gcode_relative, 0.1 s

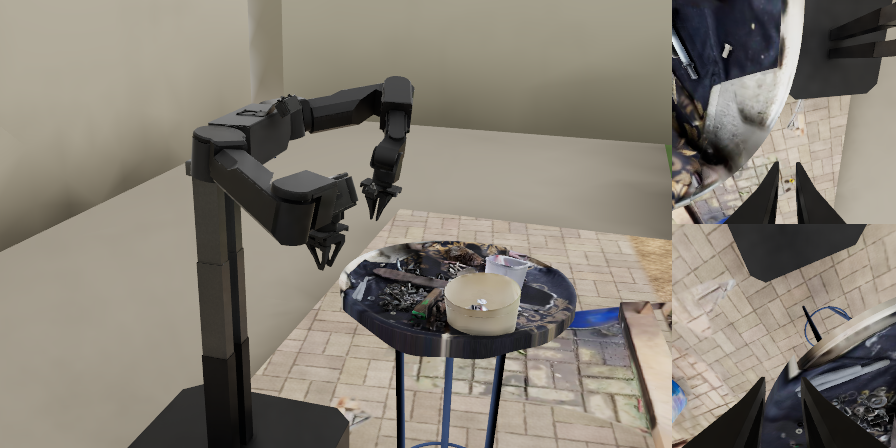R 363 -165 87, -1 0 -100, 37 93 0, 27. L 402 138 110, -17 -6 -98, -98 6 17, 13. Base. Camera 906 -1727 790, -29 89 -34, 95 31 0

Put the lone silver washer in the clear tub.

T1 G91 G1 X0.0 Y0.0 Z0.0 A0.0 B0.0 C0.0 S27.8
T2 G91 G1 X0.0 Y0.0 Z0.0 A0.0 B0.0 C0.0 S12.9
M100 (base) 4.9 0.4 0.0
